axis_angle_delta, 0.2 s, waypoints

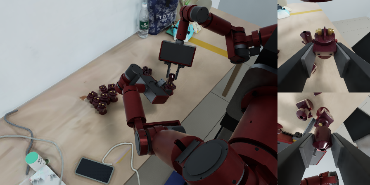R 372 -50 174, -17 48 -86, -95 -32 0, 28. L 377 -19 100, -31 -78 -55, -93 37 0, 33. Camera 77 584 895, 38 -50 -78, -79 -61 0

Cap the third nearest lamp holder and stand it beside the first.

right position: -0.1 0.3 -0.4; rotation: 0.00 -0.06 1.00 0.5; gripper: 1.6
left position: 0.1 -0.6 0.5; rotation: 0.35 0.26 -0.90 0.6; gripper: 2.0
